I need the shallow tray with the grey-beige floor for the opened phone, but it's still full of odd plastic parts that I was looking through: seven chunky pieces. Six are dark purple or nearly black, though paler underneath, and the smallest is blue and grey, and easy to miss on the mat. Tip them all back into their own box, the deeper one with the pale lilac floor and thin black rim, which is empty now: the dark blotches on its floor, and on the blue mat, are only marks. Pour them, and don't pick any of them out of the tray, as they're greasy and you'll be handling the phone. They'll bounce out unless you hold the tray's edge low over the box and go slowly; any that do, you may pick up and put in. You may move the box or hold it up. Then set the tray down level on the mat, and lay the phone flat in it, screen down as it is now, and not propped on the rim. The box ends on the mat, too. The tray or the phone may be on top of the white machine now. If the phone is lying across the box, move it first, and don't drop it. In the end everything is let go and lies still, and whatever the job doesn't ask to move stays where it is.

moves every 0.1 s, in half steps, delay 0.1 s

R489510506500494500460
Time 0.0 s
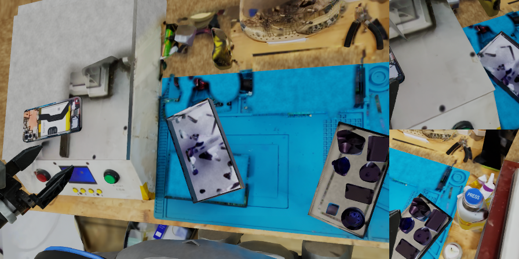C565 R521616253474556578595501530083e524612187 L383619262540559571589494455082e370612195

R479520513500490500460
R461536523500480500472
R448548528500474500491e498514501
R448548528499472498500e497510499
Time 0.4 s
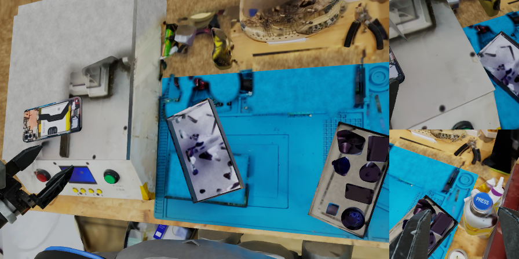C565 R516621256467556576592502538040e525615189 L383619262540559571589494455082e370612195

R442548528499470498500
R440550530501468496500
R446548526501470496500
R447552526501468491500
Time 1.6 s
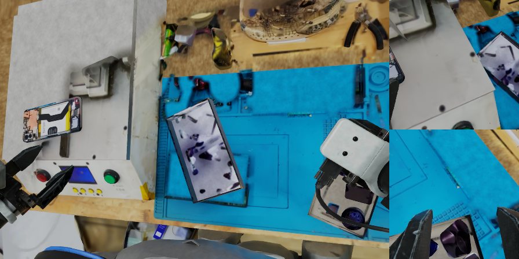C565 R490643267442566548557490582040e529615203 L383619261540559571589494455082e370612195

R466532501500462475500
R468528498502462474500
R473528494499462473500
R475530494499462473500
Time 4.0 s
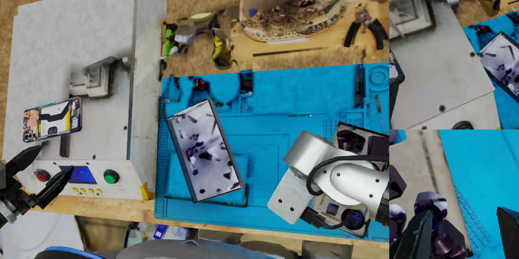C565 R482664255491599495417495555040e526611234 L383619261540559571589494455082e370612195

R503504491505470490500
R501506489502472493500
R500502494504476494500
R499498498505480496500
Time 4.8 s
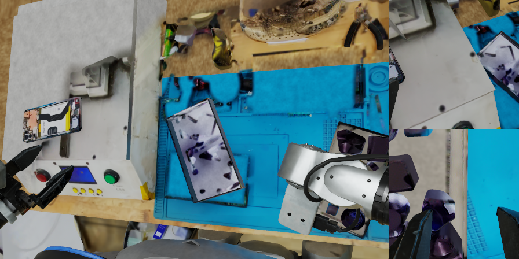C565 R483666253499600495407501537040e525609236 L383619261540559571589494455082e370612195

R495494504e499488504
R497494503e499488504
hold
hold
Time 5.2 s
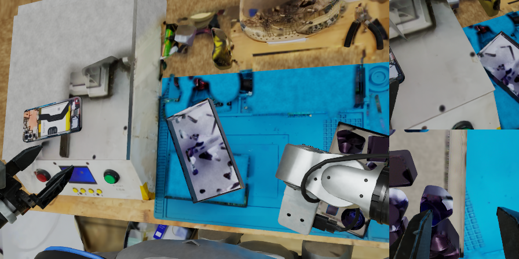C565 R483665253500600496406501535040e525608237 L383619261540559571589494455082e370612195

hold
hold
hold
R497502497
R495504491
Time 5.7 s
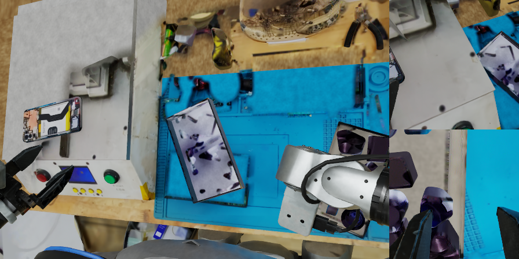C565 R483665253500600496406501535040e525608237 L383619261540559571589494455082e370612195

R491506486501498502477
R489510480501498502477
R490514482501498502488
R491516486
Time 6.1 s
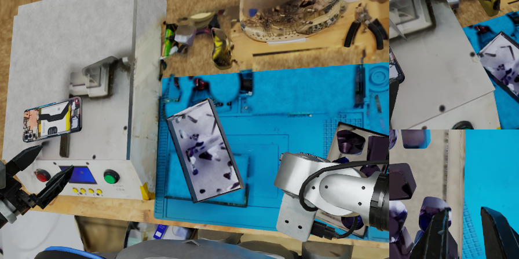C565 R482666250499600497406500535018e525609237 L383619261540559571589494455082e370612195

R496518493
R499520496e496502508
R499526498e496502508
R502530499
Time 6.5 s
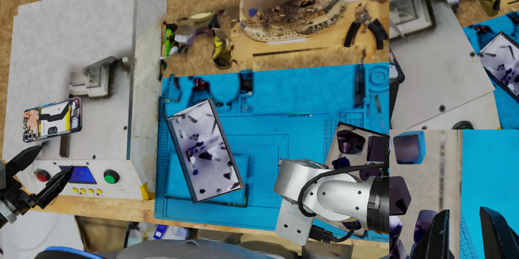C565 R481670249498600497406499534018e524611237 L383619261540559571589494455082e370612195

R501532497
R502528499
R502522499
R502518499
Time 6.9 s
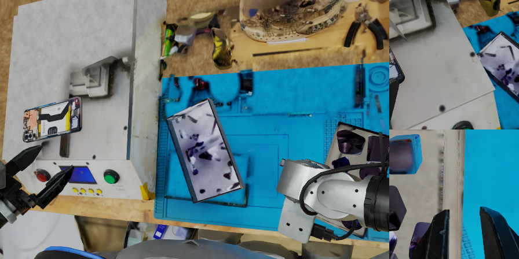C565 R481674249499600497406500535018e524613238 L383619261540559571589494455082e370612195

R501518497
R499518498
R499514498
R501512497
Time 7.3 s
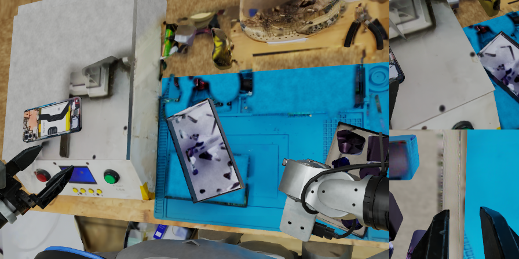C565 R481677249499600497406500535018e524614238 L383619261540559571589494455082e370612195

R501510496
R499508496
R499506496
R499504496
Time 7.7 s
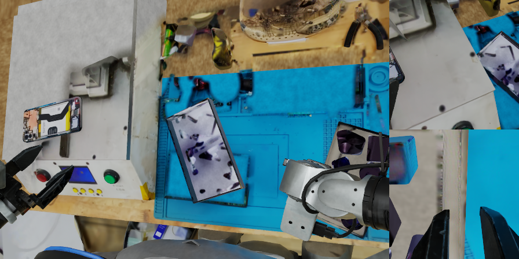C565 R481678249499600498406500535018e523615238 L383619261540559571589494455082e370612195

R501502496
R501502496
R499502496
R499502496
R499502496
R499502496498500501482
R501502496498500501482
R495502497499500503494
